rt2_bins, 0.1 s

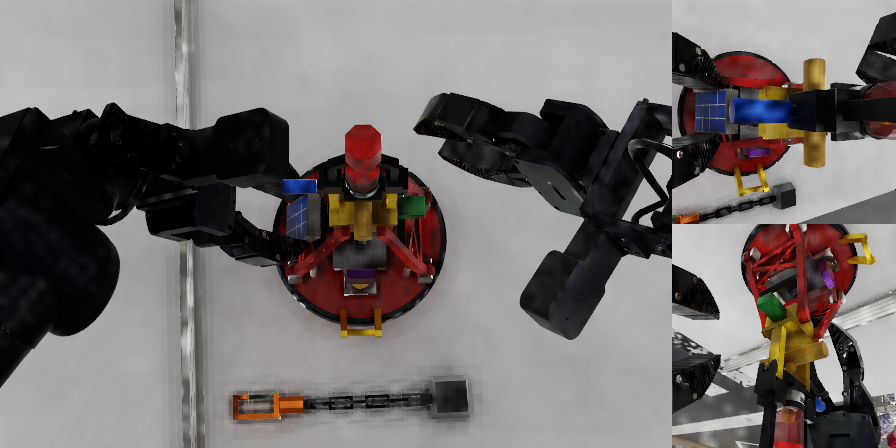R 499 -105 211, 45 63 -63, 33 54 77, 32. L 457 32 131, -4 -57 -82, -100 8 -1, 40. Camera 203 11 1071, 25 -2 -97, -8 -100 0

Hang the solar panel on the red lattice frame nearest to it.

0 128 128 128 128 128 128 171 128 128 128 128 128 128 115
